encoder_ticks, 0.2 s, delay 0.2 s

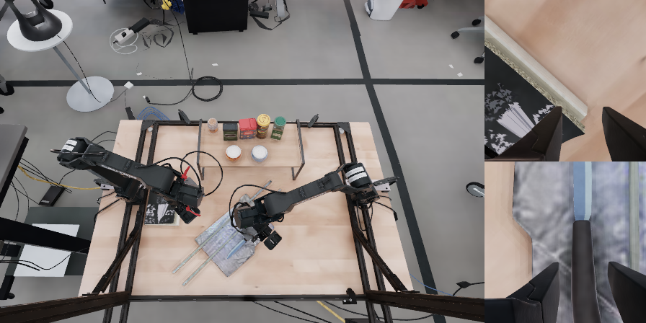R joints 16 123 92 -44 -8 -28, -146 -15 59, -20 21 -96, 72 69 0, 30. L joints -15 77 55 -67 0 -59, -60 253 127, 0 -2 -100, -72 -69 1, 25. Camera -307 52 1027, 43 -2 -90, 0 -100 3
2225,3446,3098,1546,1959,1735,30,1873,2927,2678,1281,2046,1375,25

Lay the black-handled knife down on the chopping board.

2196,3329,3090,1442,1952,1708,30,1873,2926,2678,1281,2046,1375,25
